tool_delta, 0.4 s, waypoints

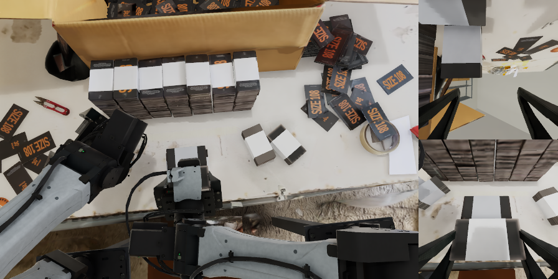R -46 639 55, -7 71 70, 99 -1 11, 89. L -297 588 143, -70 54 46, -55 0 -84, 97. Camera 707, 0 97 22, 100 0 0

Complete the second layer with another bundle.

R487498512500500501486 L500500500500500500501
